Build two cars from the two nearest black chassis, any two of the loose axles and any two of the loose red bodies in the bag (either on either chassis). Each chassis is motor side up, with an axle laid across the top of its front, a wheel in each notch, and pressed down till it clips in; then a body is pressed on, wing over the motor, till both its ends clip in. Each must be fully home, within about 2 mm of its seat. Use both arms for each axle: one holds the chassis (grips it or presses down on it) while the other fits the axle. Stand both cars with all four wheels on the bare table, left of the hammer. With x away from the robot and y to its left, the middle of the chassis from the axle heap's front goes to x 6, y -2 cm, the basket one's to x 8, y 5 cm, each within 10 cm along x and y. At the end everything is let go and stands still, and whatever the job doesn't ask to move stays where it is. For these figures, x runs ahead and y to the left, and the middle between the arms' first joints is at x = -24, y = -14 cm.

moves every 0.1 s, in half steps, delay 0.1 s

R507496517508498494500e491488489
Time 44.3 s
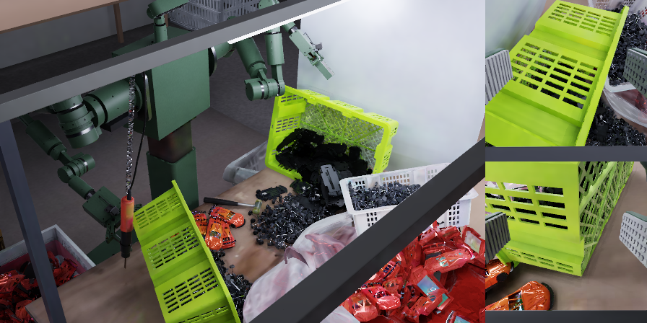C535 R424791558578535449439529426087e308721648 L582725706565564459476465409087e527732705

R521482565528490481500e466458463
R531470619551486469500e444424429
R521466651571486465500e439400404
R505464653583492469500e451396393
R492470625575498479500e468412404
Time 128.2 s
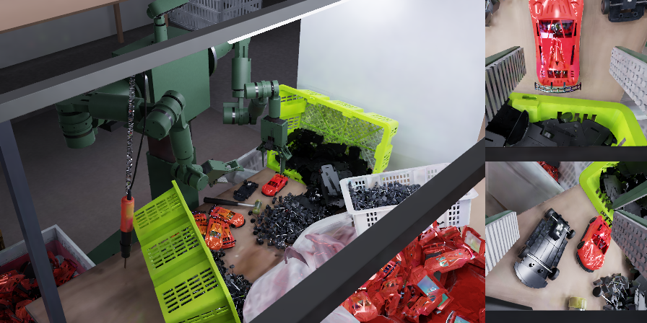C535 R492805663549557566577437498076e448683583 L528807676502600500417501556070e504773722

R546510453486512519500e489458512
R556504444484516515500e487460513
R562498435483518511500e487462513
R570490428484522508500e486464514
R573482423484524506500e486464514
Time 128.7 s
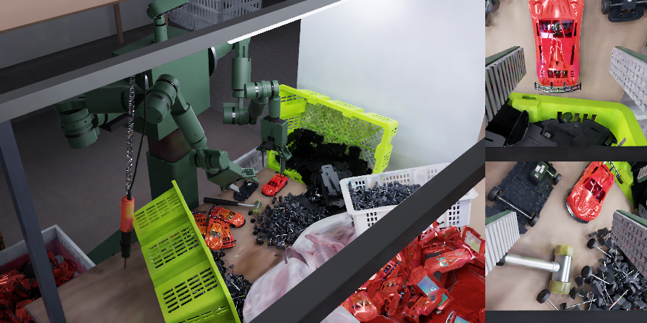C535 R507807646548573548585448493076e445673586 L528807676502600500417501556070e504773722

R577472420484526501500e486466514
R578464422484526498500e484468513
R572458428488526496500e486472512
R567454434488524493500e486476512
R558456442491520494500e488480511
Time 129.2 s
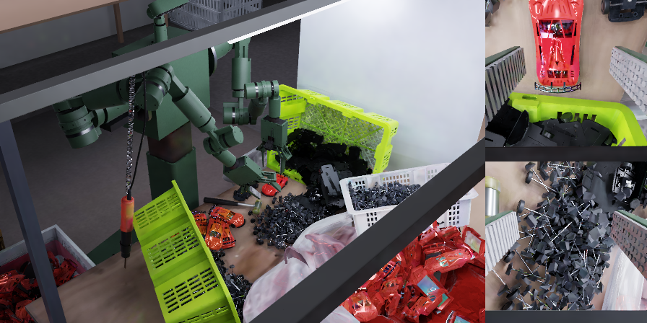C535 R527798625559577525581445479076e441665589 L528807676502600500417501556070e504773722

R547460455494516494500e491484508
R534470468494512494500e493488507
R519482482498508497500e496494505
R507494496e498498501
hold
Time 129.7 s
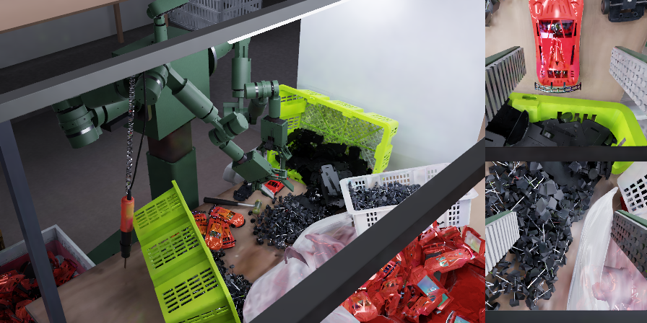C535 R534791618563576516577442472076e439662590 L528807676502600500417501556070e504773722

hold
hold
hold
R502500496e500500500
R508506487500506500500e504506502
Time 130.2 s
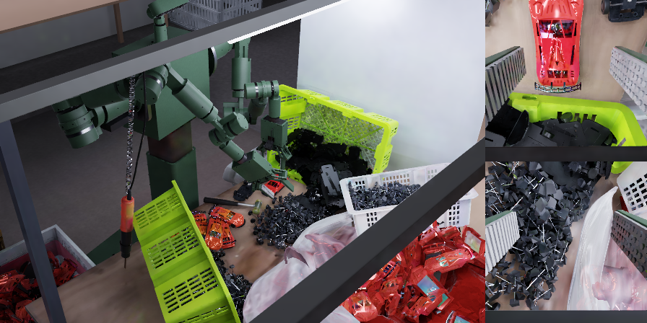C535 R535791617564576515576442472076e440663591 L528807676502600500417501556070e504773722

R516514477501516502500e511514505
R525520469504524502500e516522506
R532524462506530501500e518528509
R535528455504534499500e522532514
R539528450506540498500e523538513
